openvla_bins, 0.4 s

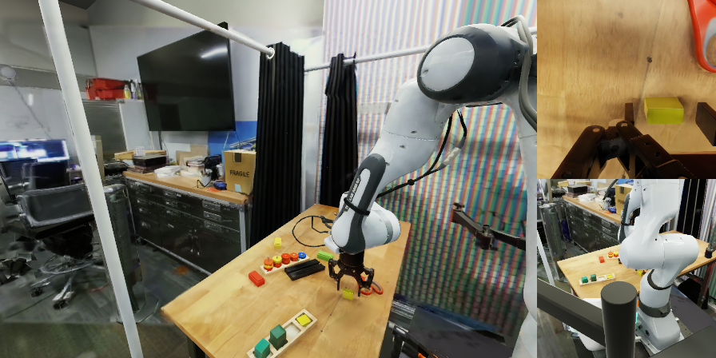R 269 373 725, 2 97 23, 90 9 -43, 58. Camera 563, -1 -97 -23

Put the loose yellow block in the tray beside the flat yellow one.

128 128 129 128 128 128 54
